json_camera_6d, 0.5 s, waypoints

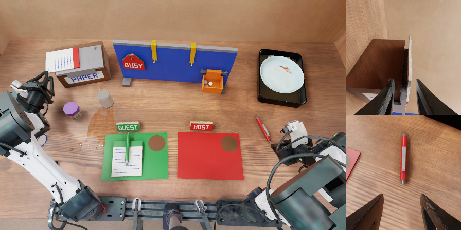R 378 105 774, -19 -15 97, 95 -26 14, 50. L -482 -146 848, 12 -85 51, -1 -51 -86, 30. Camera 799, 1 -45 -89
{"right": {"position": [0.378, 0.105, 0.774], "rotation": [-0.232, -0.953, -0.194, 0.955, -0.261, 0.144], "gripper": 0.050}, "left": {"position": [-0.482, -0.146, 0.848], "rotation": [-0.993, -0.098, 0.067, -0.007, -0.512, -0.859], "gripper": 0.030}}

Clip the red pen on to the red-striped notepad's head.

{"right": {"position": [0.378, 0.105, 0.774], "rotation": [-0.232, -0.953, -0.195, 0.954, -0.262, 0.144], "gripper": 0.050}, "left": {"position": [-0.485, -0.171, 0.852], "rotation": [-0.994, -0.095, 0.047, 0.007, -0.498, -0.867], "gripper": 0.030}}
